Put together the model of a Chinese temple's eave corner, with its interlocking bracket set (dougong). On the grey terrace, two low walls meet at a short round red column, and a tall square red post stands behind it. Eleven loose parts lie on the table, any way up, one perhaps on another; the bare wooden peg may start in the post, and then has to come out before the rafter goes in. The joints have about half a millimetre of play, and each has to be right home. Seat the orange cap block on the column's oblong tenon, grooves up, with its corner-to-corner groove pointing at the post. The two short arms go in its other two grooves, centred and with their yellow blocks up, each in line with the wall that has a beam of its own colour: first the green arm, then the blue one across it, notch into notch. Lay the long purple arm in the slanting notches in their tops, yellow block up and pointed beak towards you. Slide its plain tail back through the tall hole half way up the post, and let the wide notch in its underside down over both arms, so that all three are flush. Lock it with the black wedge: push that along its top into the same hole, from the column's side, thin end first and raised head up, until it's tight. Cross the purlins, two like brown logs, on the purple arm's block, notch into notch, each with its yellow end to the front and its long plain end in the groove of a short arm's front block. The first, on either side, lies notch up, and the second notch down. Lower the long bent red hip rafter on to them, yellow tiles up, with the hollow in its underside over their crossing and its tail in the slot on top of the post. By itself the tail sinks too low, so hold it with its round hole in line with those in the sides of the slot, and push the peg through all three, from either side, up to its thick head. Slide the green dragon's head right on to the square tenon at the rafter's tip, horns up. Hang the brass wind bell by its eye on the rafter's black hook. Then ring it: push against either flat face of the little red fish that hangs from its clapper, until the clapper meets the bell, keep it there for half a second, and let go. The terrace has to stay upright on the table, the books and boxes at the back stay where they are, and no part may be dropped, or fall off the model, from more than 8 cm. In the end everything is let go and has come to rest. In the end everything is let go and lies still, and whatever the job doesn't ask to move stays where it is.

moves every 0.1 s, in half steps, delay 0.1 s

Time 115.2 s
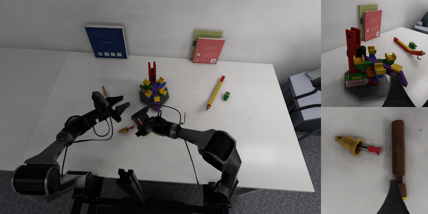C559 R490722355469586540577499563048 L471680366574518565567496425040

R500502489
R500502489
R499500493
R500498496
hold
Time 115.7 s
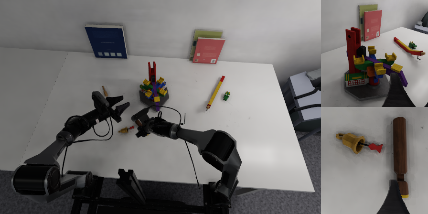C559 R490722354468586539578500563048 L471680366574518565567496425040

hold
hold
hold
R491520511
R482542521
R477558527
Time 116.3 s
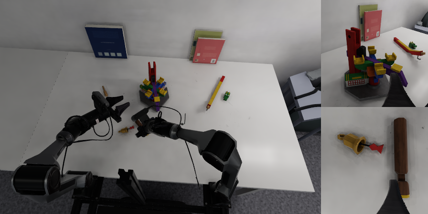C559 R489724354468586539577500564048 L471680366574518565567496425040

R477564532
R482554531
R484546532
R487534529
R491528526
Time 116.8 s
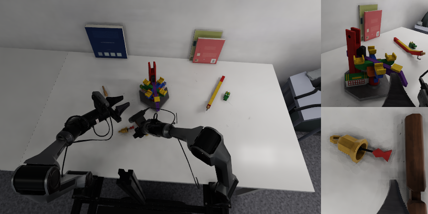C559 R484735358468587538577501564048 L471680366574518565567496425040

R496518520502502501494
R498512514502502501494
R501506512
R502506510
R502508510
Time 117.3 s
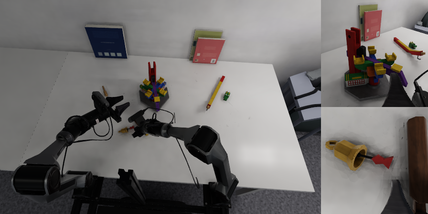C559 R483736359467586539577501563043 L471680366574518565567496425040

R503508508
R503506508501500498489
R502502505501500498489
R500500504500500500494
hold
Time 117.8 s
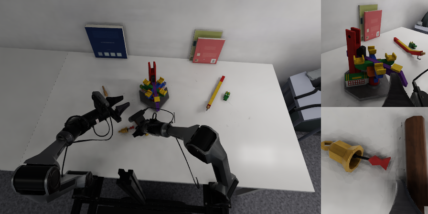C559 R484737360467586539578501563032 L471680366574518565567496425040

hold
hold
R499500497500500500468
R499500497500500500468
R499500497500500500480
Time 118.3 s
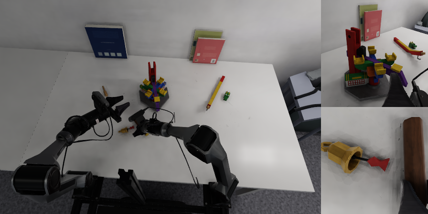C559 R484737360468586539578500563022 L471680366574518565567496425040

R500500500500500500480
R500500500500500500480
R500492500
R501484498
R501466498
R501450498
R500434500
R500428500
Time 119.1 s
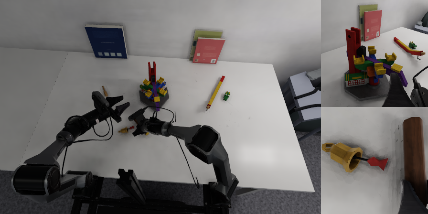C559 R484732360468586539578500563022 L471680366574518565567496425040

R503438499
R503450499
R503468499
R501480498
R501486498
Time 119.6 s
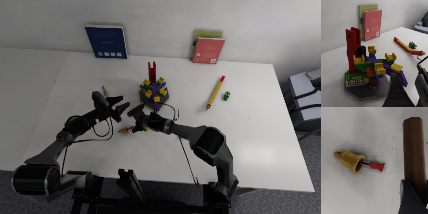C559 R484725360468586539578500563022 L471680366574518565567496425040

R501486498
R500486500
R500486500
R500488500
R500492500
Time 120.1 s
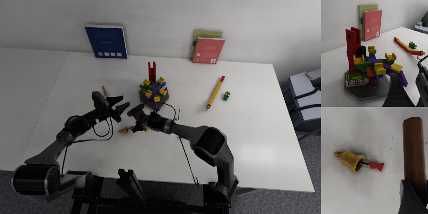C559 R484724360468586539578500563022 L471680366574518565567496425040

hold
hold
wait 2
R518484493498496495490
R540468485496492489490
R561450470490482483490
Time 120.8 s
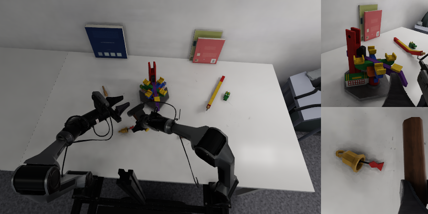C559 R486721359468587538576499565022 L471680366574518565567496425040

R576444457487478479490
R574444461485472480490
R563444471483472484490
R539446511487474494490
R516444542492478503490
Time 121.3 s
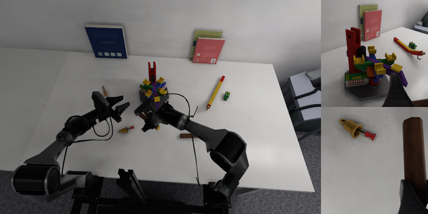C559 R498707355472593525564498577022 L471680366574518565567496425040

R501450581499486508490
R496464603502490510490
R498482608503494508490
R501490606505496509490
R504496594506496507490
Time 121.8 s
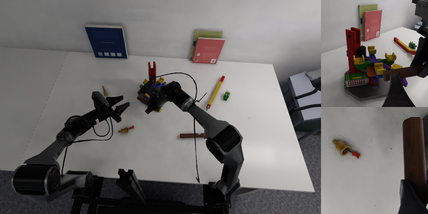C559 R498696375463589526558500581022 L471680366574518565567496425040

R508500586506498507490
R509514569504498506490
R508528556
R505538533
R501540518
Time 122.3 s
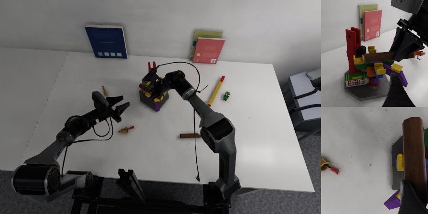C559 R500697389459587529557500582022 L471680366574518565567496425040

R498530510
R498522505
R498520504
R498518504
R498518504
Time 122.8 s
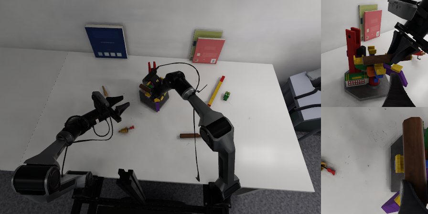C559 R500699389458586529557500582022 L471680366574518565567496425040

R498516504
R499514502
R501510503
R501506503
hold
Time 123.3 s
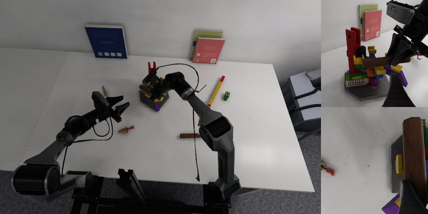C559 R499701389459587528557501582022 L471680366574518565567496425040

hold
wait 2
R501504498502498501490
R501510498
R501514498
R500512500
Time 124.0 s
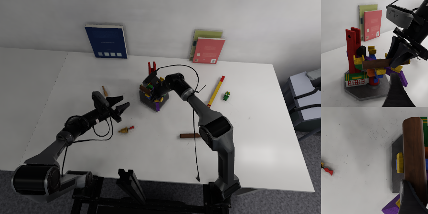C559 R500704389459587528557501582022 L471680366574518565567496425040

R500508500
R500506500
R500504500
R500502500
R501504498
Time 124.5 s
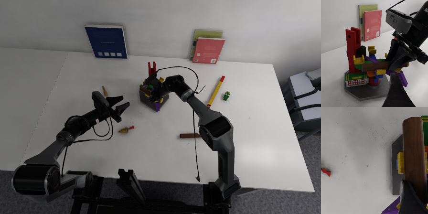C559 R499705390458586529557500582021 L471680366574518565567496425040

R502506496
R502504496
R501502498
R501502498
R501504498
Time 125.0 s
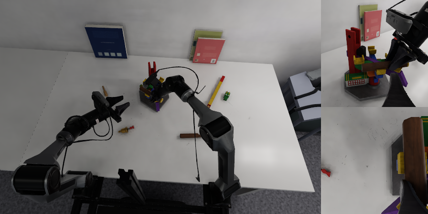C559 R499705390458586529557500582021 L471680366574518565567496425040

R502502496
R502502496
R501504498
R501504498
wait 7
R499500497
R499498497
R499498497500500500522
R501498498500500500522
R501498498500500500517
R499494502
R497492501
R497492501
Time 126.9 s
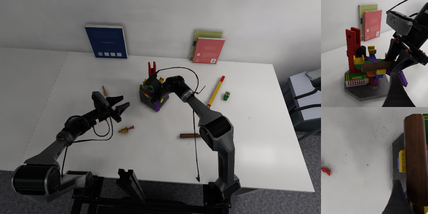C559 R500706389458586528557500582041 L471680366574518565567496425040

R499494502
R509476495
R517458490
R536444483498510505500
R552438481492518508500
R573458484482538512500
R583480486471554516500
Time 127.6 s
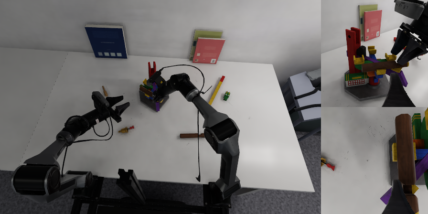C559 R507697387458586529562504578041 L471680366574518565567496425040

R588498484464566521507
R591504481461572524507
R591502477462574527500
R588500473462576527500
R584502469462576527500
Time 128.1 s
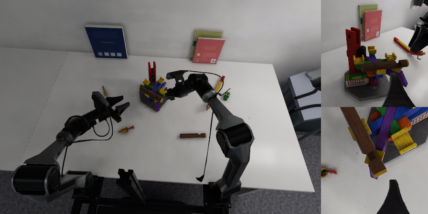C559 R526697383460587528589529536048 L471680366574518565567496425040

R581502466462576527500
R575506459462576527500
R571508457462576527500
R562514453462576527500
R557518451459576528500
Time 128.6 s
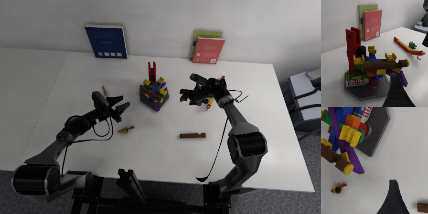C559 R542699376460588526586546477048 L471680366574518565567496425040

R545526448457574527500
R537530446456572526500
R526540441454570525500
R516546439451570526500
R502556435447566525500
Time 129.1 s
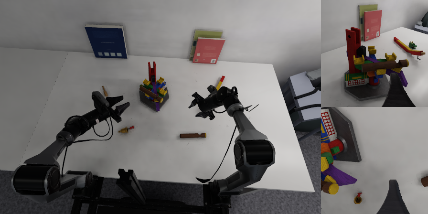C559 R549706365458589519554542427048 L471680366574518565567496425040

R492562433444564523500
R486560437446556518500
R485558441450552515500
R487552450456542511500
R488546458461538509500
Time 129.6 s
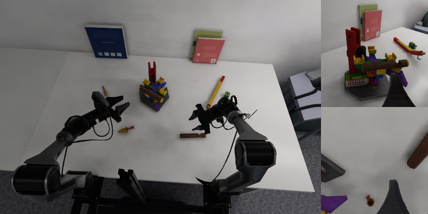C559 R547717353452588505519515403048 L471680366574518565567496425040

R490536467471528507500
R492528474478524506500
R494518484485516504500
R497512492490510502500
R500508496493506501500
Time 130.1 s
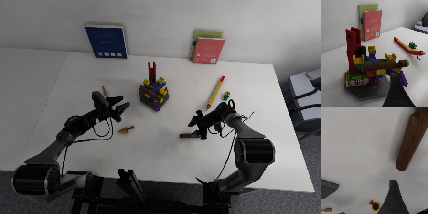C559 R546721349451587500506504400048 L471680366574518565567496425040

R500508496496504500500
R500508496
R500508496
R499506497
R499504497
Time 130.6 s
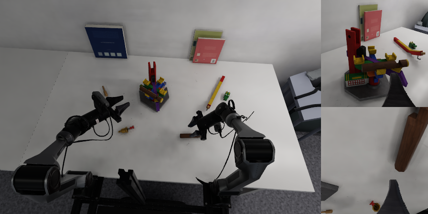C559 R546721348451587500505502400048 L471680366574518565567496425040

hold
hold
hold
hold
R487520501
R473540501
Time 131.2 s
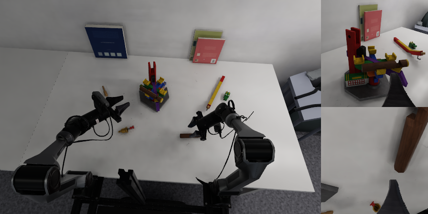C559 R546722348450587500503501400048 L471680366574518565567496425040

R467554501
R463558499502500501500
R468550499
R471544500
R478532501
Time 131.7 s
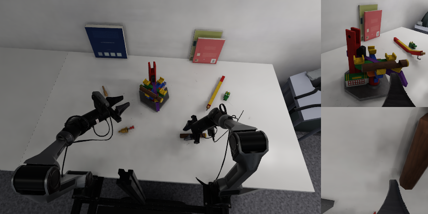C559 R540733348450587500501501400048 L471680366574518565567496425040

R482526501
R487514501502496501494
R492508499502496501494
R496502498
hold
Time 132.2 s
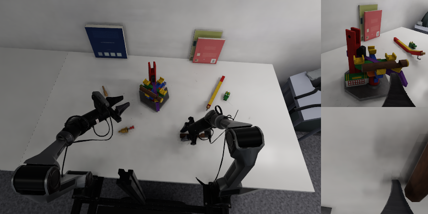C559 R538737348450587501501501400043 L471680366574518565567496425040

hold
hold
R496500498500496500489
R496500498500498500489
R498500499500498500494
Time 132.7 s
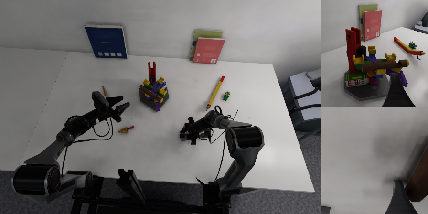C559 R538737348450587500502502400033 L471680366574518565567496425040

hold
hold
hold
R500500500500500500468
R500500500500500500468
R500500500500500500480
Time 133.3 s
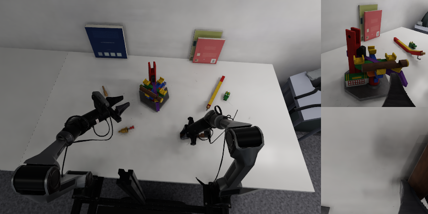C559 R538737348450587500502502400022 L471680366574518565567496425040

R500500500500500500480
R500500500500500500480
R500492500
R500484500
R500466500
R500448500
R500436500
R500434500
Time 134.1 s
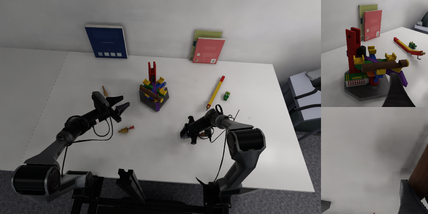C559 R538731348450587500502501400022 L471680366574518565567496425040

R500442500
R501452498
R501468498
R500480500
R501488503
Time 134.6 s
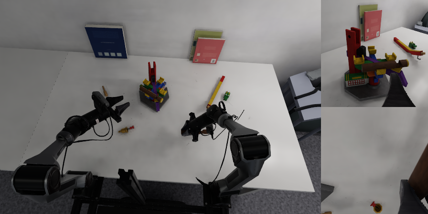C559 R538724348450587499503501400022 L471680366574518565567496425040

R501490503
R501490503
R502490501
R502490501
R500494500
hold
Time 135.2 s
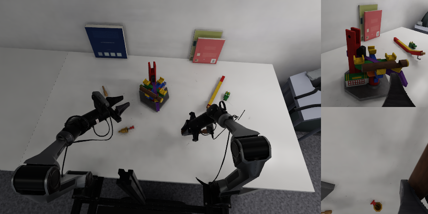C559 R538723348450587500503502400022 L471680366574518565567496425040

hold
hold
R501502507508488497490
R503504512516476494490
R506506520527460488490
R510510526536448483490
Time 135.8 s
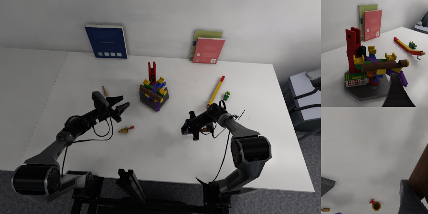C559 R538722349452588501516510402022 L471680366574518565567496425040

R512512536542438479490
R512512542545434478490
R512510547545430476490
R511508549544430476490
R509506550544428474490
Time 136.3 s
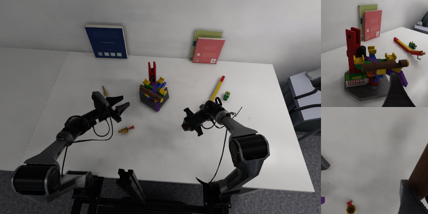C559 R540723356462592507555529422022 L471680366574518565567496425040

R506504551544428474490
R505502553543428473490
R503500554543428473490
R502496555542428470490
R499494556542428470490
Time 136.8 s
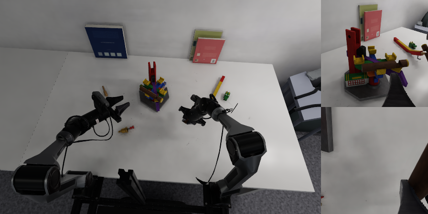C559 R541722364472594518589532467022 L471680366574518565567496425040

R496490557540428469490
R494490558540426469490
R489486559539426467490
R488484558540426465490
R485482559540428465490
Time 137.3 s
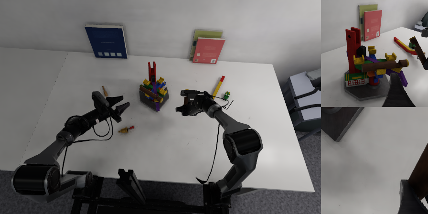C559 R541719374480593529597514521022 L471680366574518565567496425040

R485480559540428465490
R480478559538428464490
R477474558539428462490
R475472557539430461490
R473470556539430461490
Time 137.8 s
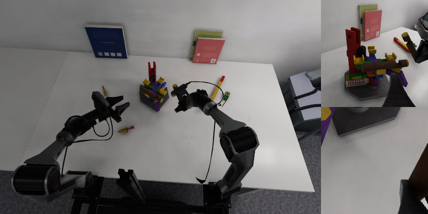C559 R538714384485589543575482564022 L471680366574518565567496425040

R469468554537430460490
R466466553538430458490
R462464551538432458490
R461464548539432456490
R459462548539434456490
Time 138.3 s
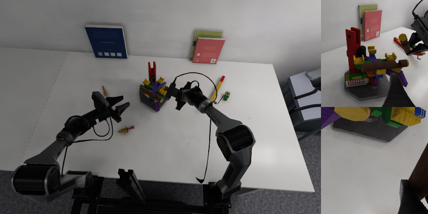C559 R533707394485582556529449581022 L471680366574518565567496425040

R457460547538434453490
R455458543538438453490
R454458541538438453490
R453460536536444457490
R455462533536448459490
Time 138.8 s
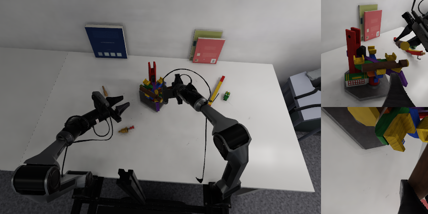C559 R526699402484572568476431568022 L471680366574518565567496425040

R457470527531454464490
R459474523528460466490
R465490520523466473490
R469502517520472478490
R475516511512482488490
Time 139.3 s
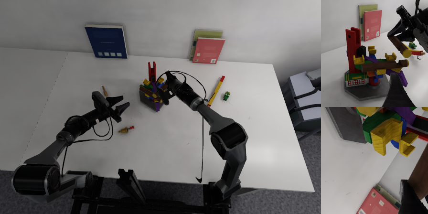C559 R521694406481564575446430546022 L471680366574518565567496425040

R482528507507488494490
R486528502503494499490
R487522501
R488512501
R487510499
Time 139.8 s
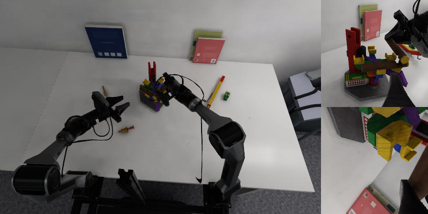C559 R520696407481562576442430543022 L471680366574518565567496425040

R487510499
R487510499
R489508500
R494506499
hold
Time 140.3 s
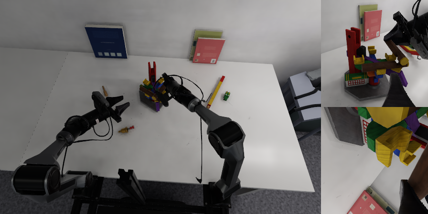C559 R518697407479562576442430541022 L471680366574518565567496425040

hold
hold
hold
R500506500
R498512499
R498518499
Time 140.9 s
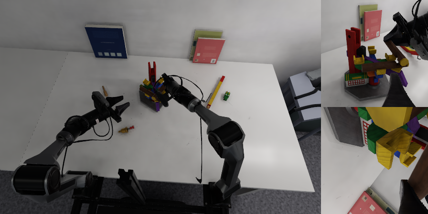C559 R518698407479562576442430541022 L471680366574518565567496425040

R498520499
R500518500
R500516500
R503516499
R503514499
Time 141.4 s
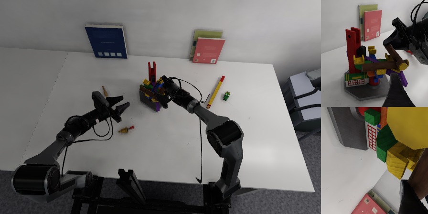C559 R518702406479562576442430541022 L471680366574518565567496425040

R502512501
R504514502
R504514502
R504514502
R504510502499502497490
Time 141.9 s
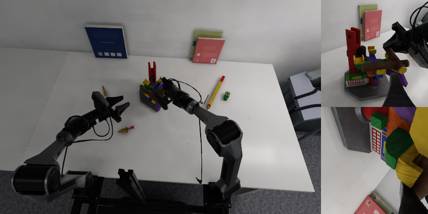C559 R518704406478562576442430541022 L471680366574518565567496425040

R505508502
R504504502
R504502502
R504504502
R504502502
R504502502
R504504502
R504502502
R504504502
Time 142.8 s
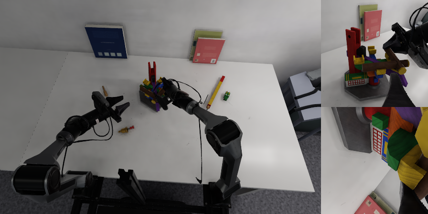C559 R518704406479562576442430541022 L471680366574518565567496425040

R504504502
R504502502
hold
hold
hold
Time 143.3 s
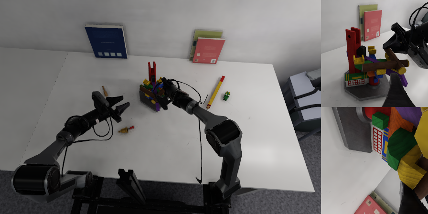C559 R518704406479562576442430541022 L471680366574518565567496425040

R498500499501500503490
R496496498
R496498498501500503522
R496498498501500503522
R498498499501500503517
R498494499
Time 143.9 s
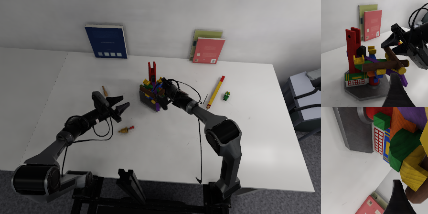C559 R518705406480562575442430542041 L471680366574518565567496425040

R496492498
R496492498
R496492498
R503482484 L488504527497490501500
R507472468 L477508553492480503500
